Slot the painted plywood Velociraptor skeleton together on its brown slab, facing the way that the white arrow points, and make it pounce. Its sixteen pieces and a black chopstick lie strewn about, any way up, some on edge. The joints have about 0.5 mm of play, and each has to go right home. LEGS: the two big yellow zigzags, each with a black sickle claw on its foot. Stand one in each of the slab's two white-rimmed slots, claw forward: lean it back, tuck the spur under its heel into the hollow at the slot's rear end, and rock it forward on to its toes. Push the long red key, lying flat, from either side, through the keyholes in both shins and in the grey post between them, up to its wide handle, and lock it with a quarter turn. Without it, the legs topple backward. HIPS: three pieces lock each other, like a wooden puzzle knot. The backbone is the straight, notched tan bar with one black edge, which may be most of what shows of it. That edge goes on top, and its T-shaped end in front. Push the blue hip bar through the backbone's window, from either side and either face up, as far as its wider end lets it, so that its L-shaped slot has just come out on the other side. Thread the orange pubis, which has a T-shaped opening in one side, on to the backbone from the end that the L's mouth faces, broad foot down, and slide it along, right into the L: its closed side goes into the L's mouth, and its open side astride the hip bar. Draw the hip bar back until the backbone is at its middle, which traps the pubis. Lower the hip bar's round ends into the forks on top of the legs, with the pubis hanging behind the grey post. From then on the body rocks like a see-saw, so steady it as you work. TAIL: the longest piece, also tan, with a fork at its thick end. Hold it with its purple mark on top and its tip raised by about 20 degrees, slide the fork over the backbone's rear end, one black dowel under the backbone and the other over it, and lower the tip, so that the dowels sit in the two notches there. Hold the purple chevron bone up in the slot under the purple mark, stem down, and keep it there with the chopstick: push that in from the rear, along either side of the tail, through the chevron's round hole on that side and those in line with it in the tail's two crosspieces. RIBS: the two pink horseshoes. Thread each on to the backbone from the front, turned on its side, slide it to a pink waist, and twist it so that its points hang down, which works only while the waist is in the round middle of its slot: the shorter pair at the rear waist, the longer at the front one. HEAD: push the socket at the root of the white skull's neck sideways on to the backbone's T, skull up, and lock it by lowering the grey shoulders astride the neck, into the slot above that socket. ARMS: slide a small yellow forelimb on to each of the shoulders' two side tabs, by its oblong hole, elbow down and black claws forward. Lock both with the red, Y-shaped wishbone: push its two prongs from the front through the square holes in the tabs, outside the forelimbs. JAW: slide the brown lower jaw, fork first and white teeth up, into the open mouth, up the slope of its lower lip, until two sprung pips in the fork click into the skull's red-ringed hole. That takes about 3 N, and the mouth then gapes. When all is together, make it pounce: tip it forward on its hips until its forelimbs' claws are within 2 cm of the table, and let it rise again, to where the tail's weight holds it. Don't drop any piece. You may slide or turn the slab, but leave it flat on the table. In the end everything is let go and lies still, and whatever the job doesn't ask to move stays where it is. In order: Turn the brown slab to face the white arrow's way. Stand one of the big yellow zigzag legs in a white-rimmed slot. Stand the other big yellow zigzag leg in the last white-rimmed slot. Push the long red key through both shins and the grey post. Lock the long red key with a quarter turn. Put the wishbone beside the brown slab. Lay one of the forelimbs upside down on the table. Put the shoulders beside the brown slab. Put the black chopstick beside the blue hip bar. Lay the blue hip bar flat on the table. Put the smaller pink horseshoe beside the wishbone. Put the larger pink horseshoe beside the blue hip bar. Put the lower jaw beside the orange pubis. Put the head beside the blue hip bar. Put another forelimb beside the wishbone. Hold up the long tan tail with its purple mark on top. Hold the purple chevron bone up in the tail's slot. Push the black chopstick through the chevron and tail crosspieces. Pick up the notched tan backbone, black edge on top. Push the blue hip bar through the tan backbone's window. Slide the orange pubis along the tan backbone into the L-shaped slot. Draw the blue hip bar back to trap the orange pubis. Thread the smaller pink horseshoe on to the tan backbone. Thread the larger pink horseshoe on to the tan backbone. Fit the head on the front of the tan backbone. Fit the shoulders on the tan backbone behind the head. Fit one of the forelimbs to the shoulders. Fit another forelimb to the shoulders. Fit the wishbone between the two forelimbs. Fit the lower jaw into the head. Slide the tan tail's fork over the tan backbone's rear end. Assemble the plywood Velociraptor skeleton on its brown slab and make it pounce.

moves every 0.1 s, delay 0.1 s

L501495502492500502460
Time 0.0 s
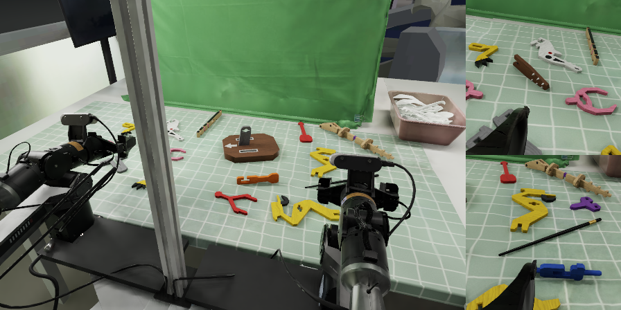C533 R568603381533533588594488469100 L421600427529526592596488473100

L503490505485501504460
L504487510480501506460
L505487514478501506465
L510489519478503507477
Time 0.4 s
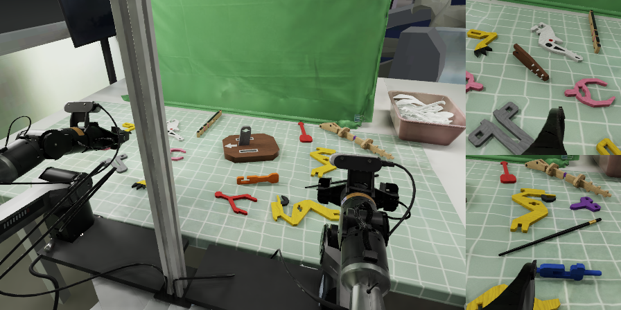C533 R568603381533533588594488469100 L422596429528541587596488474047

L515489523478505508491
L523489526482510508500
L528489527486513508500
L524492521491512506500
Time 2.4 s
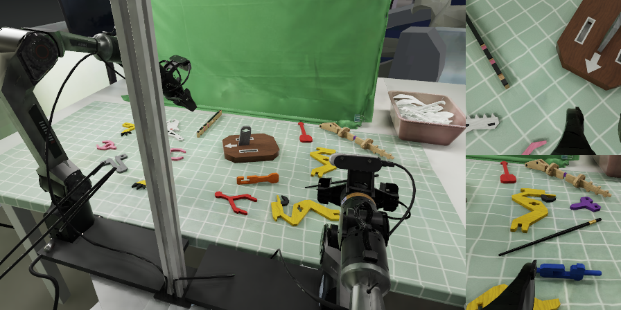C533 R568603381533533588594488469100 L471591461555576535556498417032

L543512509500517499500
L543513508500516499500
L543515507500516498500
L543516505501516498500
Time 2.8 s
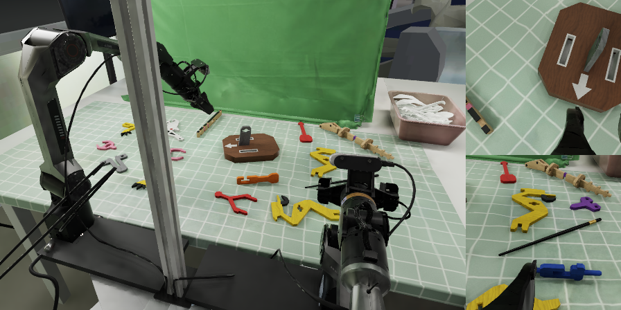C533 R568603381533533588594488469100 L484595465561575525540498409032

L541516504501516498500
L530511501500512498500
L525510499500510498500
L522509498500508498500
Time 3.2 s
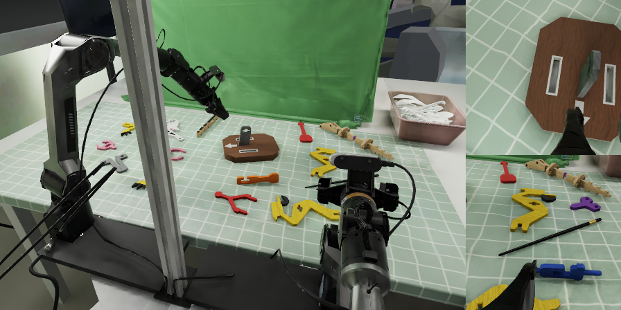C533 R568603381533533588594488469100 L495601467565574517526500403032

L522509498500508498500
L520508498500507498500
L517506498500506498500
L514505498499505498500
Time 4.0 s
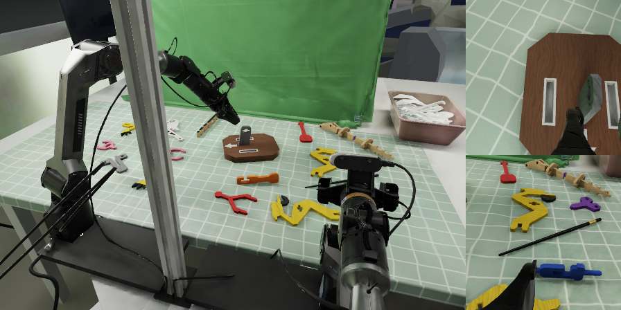C533 R568603381533533588594488469100 L504605468568572512515501401032

L509502497499503499500
L506501496
L504500496
L504500497
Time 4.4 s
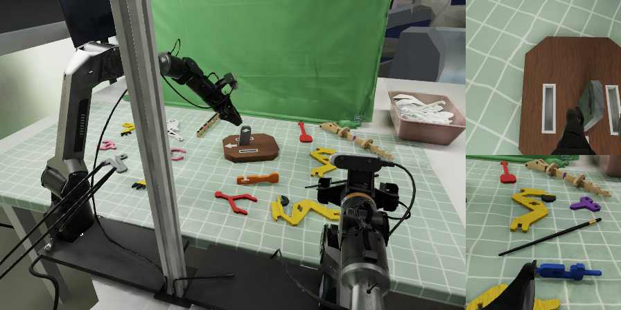C533 R568603381533533588594488469100 L506606468569572510513502401032

L503500497
L503500497
L503500497
L502500498
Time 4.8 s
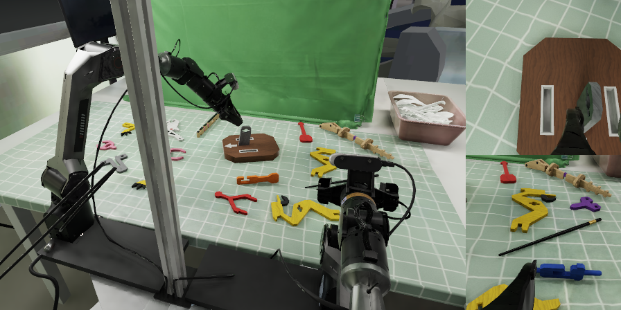C533 R568603381533533588594488469100 L506606468569572510513501401032

hold
hold
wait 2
L506506500
L510512501
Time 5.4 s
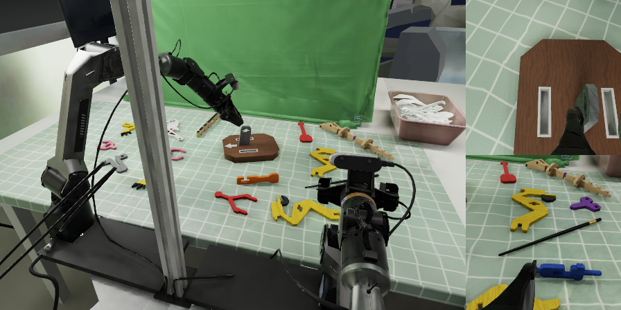C533 R568603381533533588594488469100 L507606467569572509512500401032

L510511501
L509511502500500500500
L509508504
L508508505
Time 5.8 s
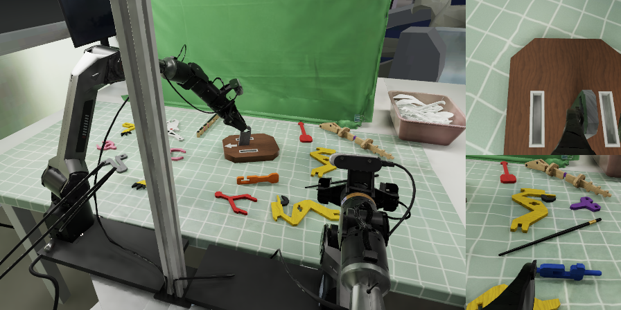C533 R568603381533533588594488469100 L510610466569572506510498401032

L508507504
L505504504
L504504505
L503505505
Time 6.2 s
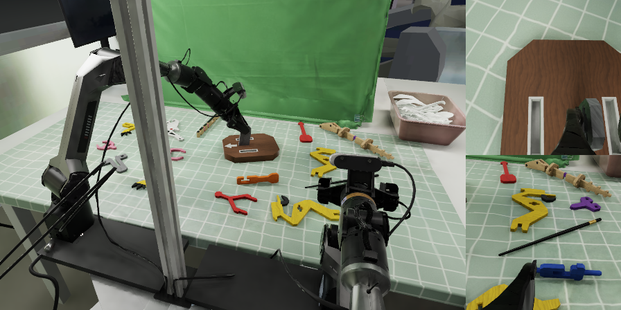C533 R568603381533533588594488469100 L512613466569572506510498401032

L503507505
L503507504
L502504504
L501501503
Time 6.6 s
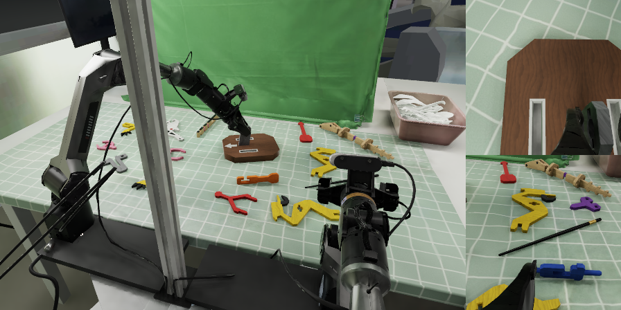C533 R568603381533533588594488469100 L513615467569572506510498401032

L500500503
L500500503
L500500503
L500500503
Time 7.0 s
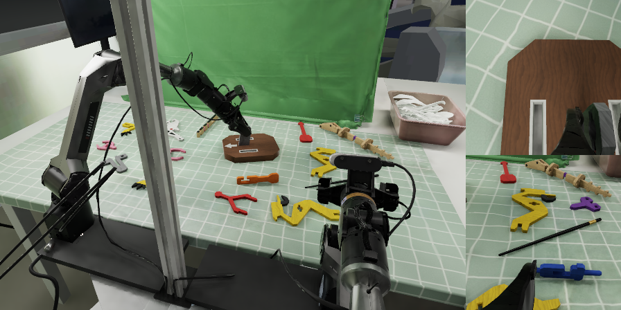C533 R568603381533533588594488469100 L513615467569572506511499401032

hold
hold
hold
hold
L500500500499500500468
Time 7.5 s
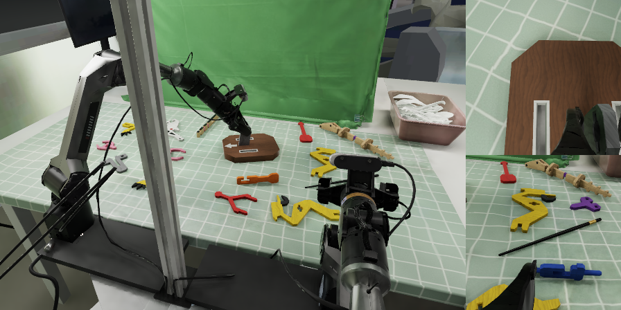C533 R568603381533533588594488469100 L513615468569572507511500401032

L500500500499500500468
L500500500499501500482
L499500500500501500492
L499500500500501500492
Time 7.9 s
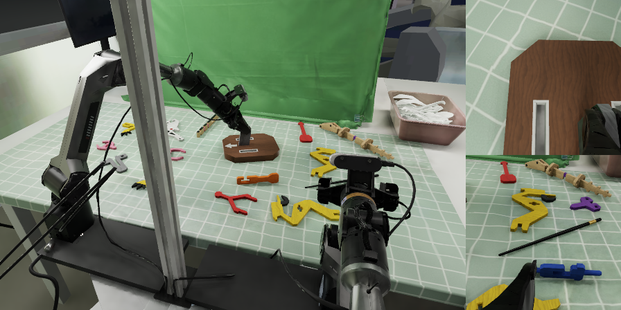C533 R568603381533533588594488469100 L513615467569572507511499401008

L500500501500500500492
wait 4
L500500500500494500492
L500500499500487500492
L500500499500481500492
L500500499499477499492
L499500500499476499492
L499500501499475499492
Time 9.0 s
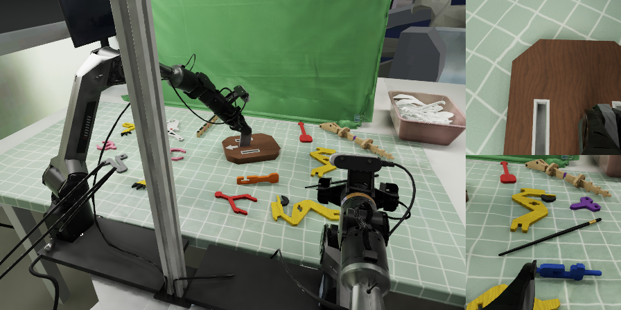C533 R568603381533533588594488469100 L514615466567572517526500403008

L498500502499474499492
L498500503499474498492
L497500503499474498492
L497500503500475497492
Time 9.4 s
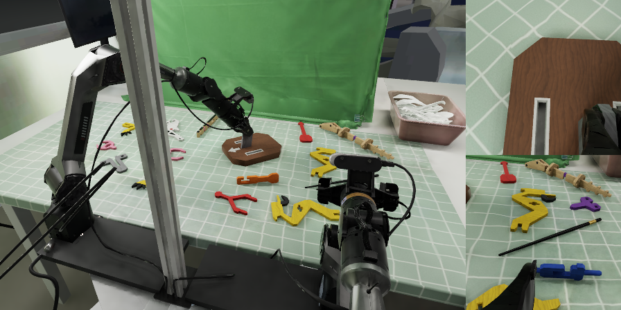C533 R568603381533533588594488469100 L515615465560573532547500412008

L496500503500475497492
L496500503500476497492
L496501503499476497491
L497500502499476497491
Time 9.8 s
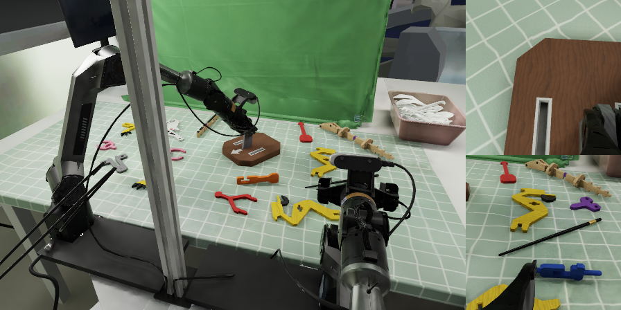C533 R568603381533533588594488469100 L515615466551572547566502425009

L497500501498476497491
L497500501498475498491
L496500502498475498491
L496500502499475498491
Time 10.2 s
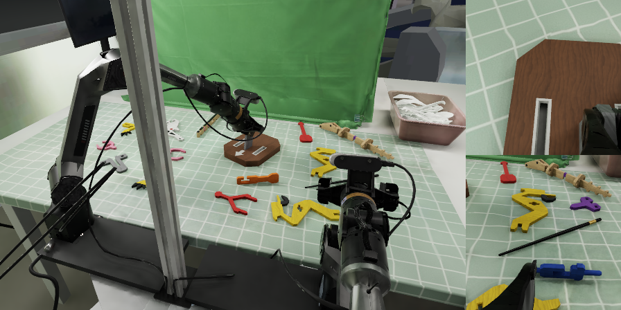C533 R568603381533533588594488469100 L515615466540572557581501442009

L495500502499475498491
L494500502499475498491
L494500502499475498491
L494500502499475499491
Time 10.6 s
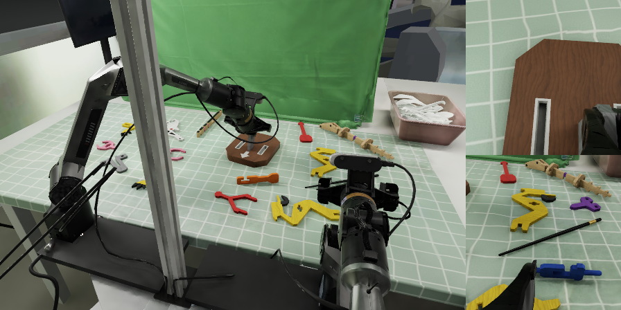C533 R568603381533533588594488469100 L517615465527572564592500462009

L493500502500474499491
L492500501499474499491
L490500502500481499491
L489500502499487499491
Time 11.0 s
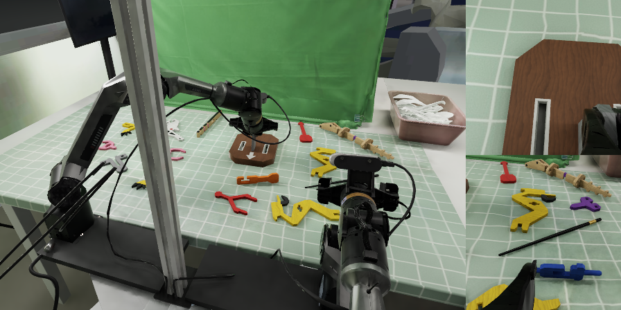C533 R568603381533533588594488469100 L518615465513572569598500482009

L489500502500492499491
L489500502500493500492
L489501502500493500492
L489500502500493500492
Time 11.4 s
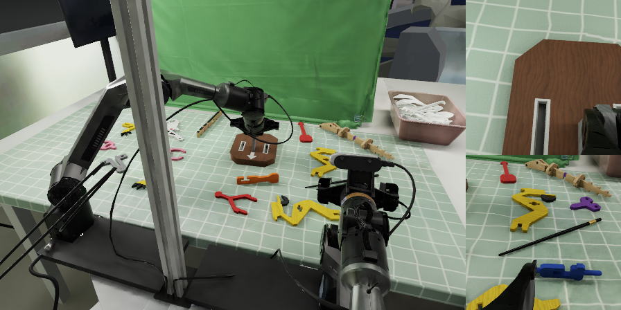C533 R568603381533533588594488469100 L518615465511572569599499485009

L490500502500494500492
L491500502500496500492
L492500502500496501492
L493501502500497501492
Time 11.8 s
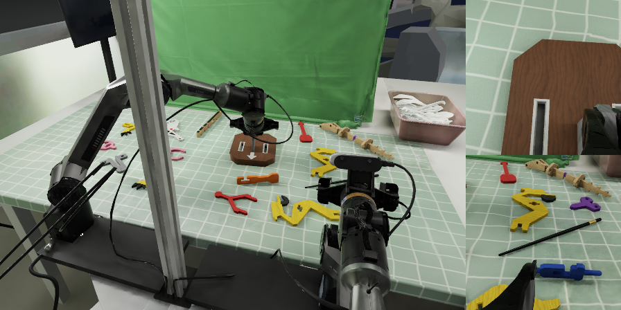C533 R568603381533533588594488469100 L517615465509572569599498489009

L493500502
L494501502
L495500502
L495501501
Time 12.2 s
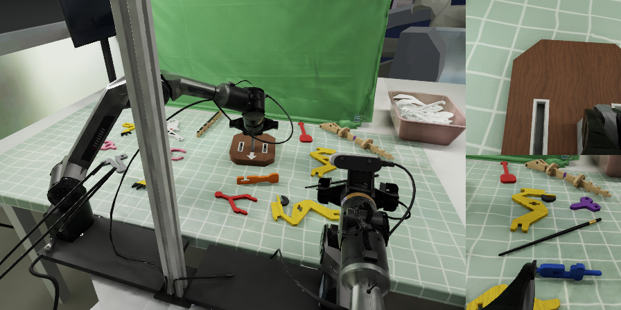C533 R568603381533533588594488469100 L517615465508572569599498490008

L496501501500499501514
L496501501500499501514
L496500501500500502511
L501500501500503501500
L502500501500503501500
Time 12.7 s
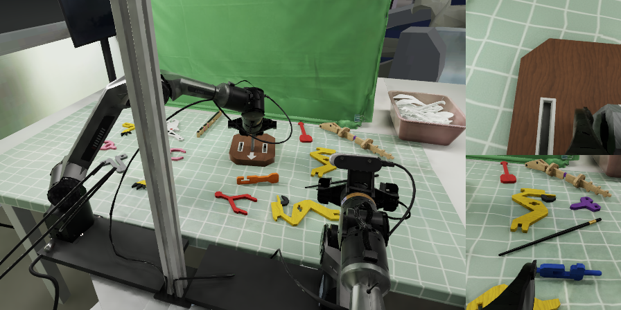C533 R568603381533533588594488469100 L515616465506572570600498494021

hold
L502500501
L504493494500503500500
L507487487500503499500
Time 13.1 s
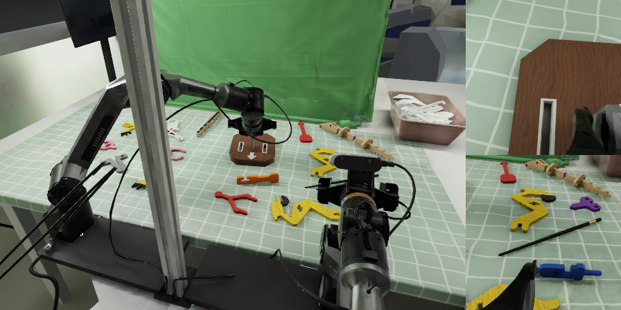C533 R568603381533533588594488469100 L515615465506572569600499492021

L506482481500503498500
L505478476
L505481481
L506487486
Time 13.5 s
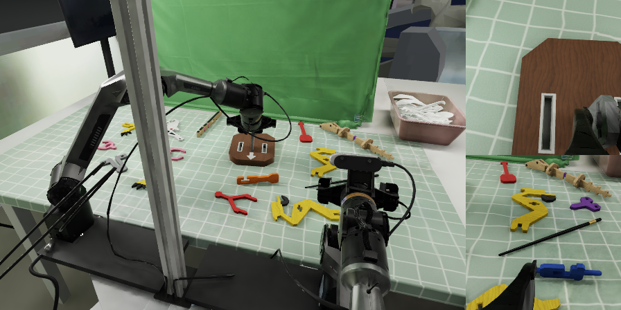C533 R568603381533533588594488469100 L514612462507572569600500490022

L508493490
L509495492
L509495492
L509495492
L508496493
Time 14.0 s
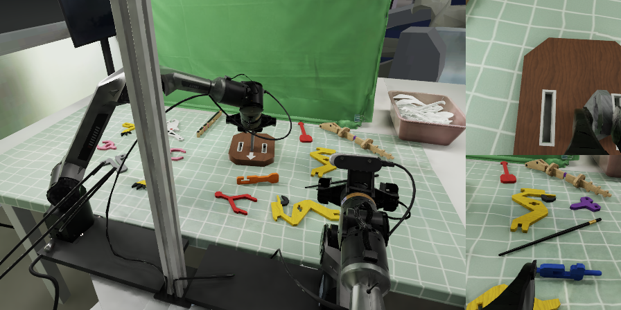C533 R568603381533533588594488469100 L514610461506572569600500491022

L508497495
L508498496
L507498498
L506498499
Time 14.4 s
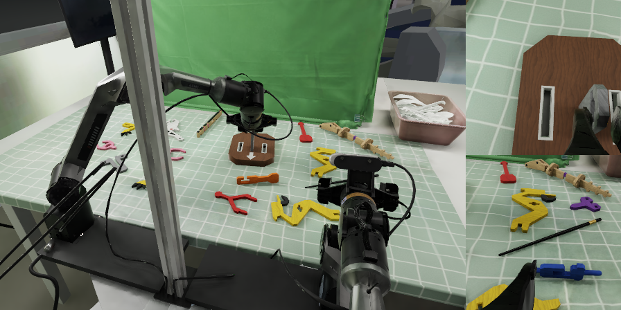C533 R568603381533533588594488469100 L514610460506572569600500491022

L505498500
L504499500
L503500500
hold
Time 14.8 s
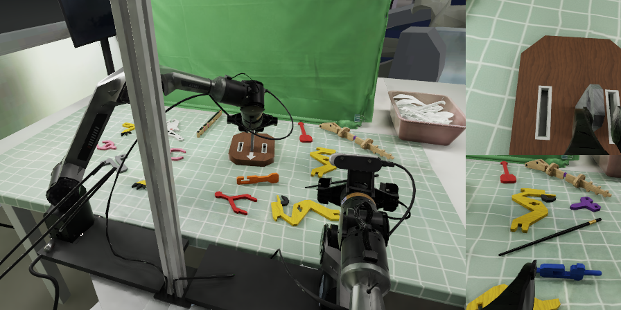C533 R568603381533533588594488469100 L515609459507572569600499491022

hold
hold
hold
hold
R501494502495500502460 L492489507
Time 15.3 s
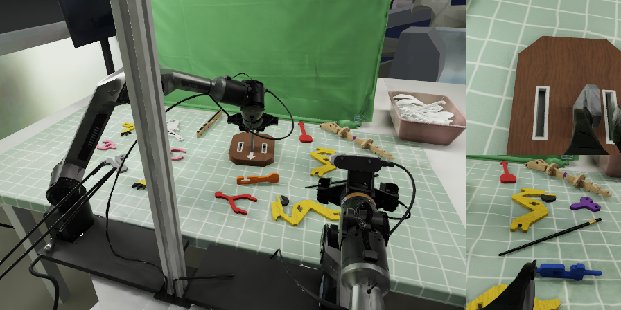C533 R568603381533533588594488469100 L515609459508572569599498490022

R502487505490500503460 L484478513500500501500
R502482507487500504460 L478470517499501502500
R503482511486500504466 L467474521497500503500
R503485514485500504479 L460482522496500504500
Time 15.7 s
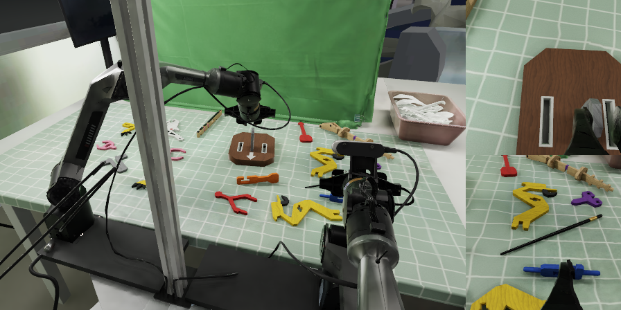C533 R568599383531543585595489471047 L512603462510572569599498489022

R503486517485500505492 L456489521494500505500
R496486525489497506500 L454494518493500506500
R490486532493494506500 L455495516493501505500
R486486537496492506500 L455495514493502504500
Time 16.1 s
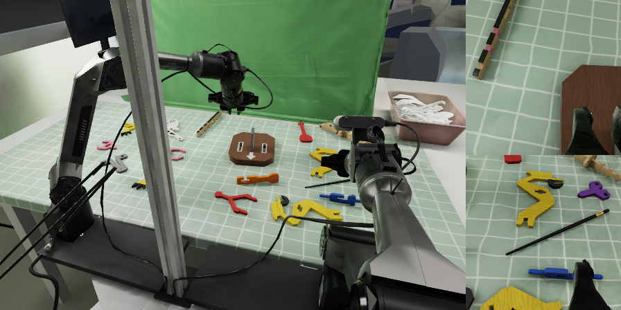C533 R568594389526557578596491474033 L499598469506576564599501490022

R490489527498494504500 L469498510495502503500
R487489529501493504500 L469498508495502502500
R484489533503492505500 L465498507495502502500
R480487540504491505500 L459496507494502502500
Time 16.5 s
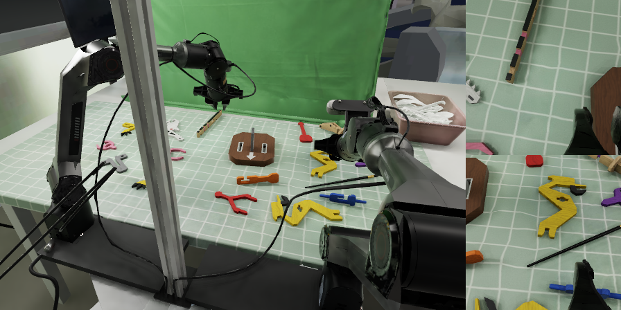C533 R563591398517560578598496482033 L489596472505580560599502488022

R485489531504493504500 L467497506496501502500
R485490531505494503500 L467497504496501501500
R483491534505495503500 L464497502496502501500
R480490540506494504500 L458496502495503500500
